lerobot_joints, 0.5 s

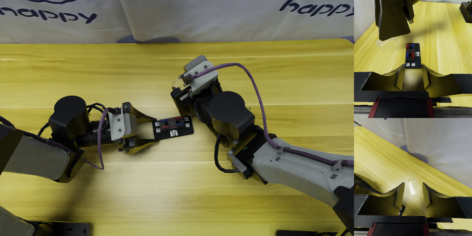R joints 44 111 42 52 8 -1, 362 5 67, 78 56 -28, 59 -80 6, 54. L joints -19 113 20 68 57 22, 255 80 18, 19 -95 -24, -98 -19 0, 50. Camera 143 11 629, 23 2 -97, 3 -100 -1
{"right_j1.pos": 44.1, "right_j2.pos": 110.8, "right_j3.pos": 41.8, "right_j4.pos": 52.4, "right_j5.pos": 8.4, "right_j6.pos": -1.4, "right_grip.pos": 62, "left_j1.pos": -18.9, "left_j2.pos": 113.4, "left_j3.pos": 20.1, "left_j4.pos": 67.5, "left_j5.pos": 57.2, "left_j6.pos": 22.2, "left_grip.pos": 57}

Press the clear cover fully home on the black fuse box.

{"right_j1.pos": 35.4, "right_j2.pos": 109.3, "right_j3.pos": 46.8, "right_j4.pos": 43.0, "right_j5.pos": -14.8, "right_j6.pos": -6.7, "right_grip.pos": 62, "left_j1.pos": -18.8, "left_j2.pos": 113.5, "left_j3.pos": 20.0, "left_j4.pos": 67.6, "left_j5.pos": 55.7, "left_j6.pos": 22.0, "left_grip.pos": 40}
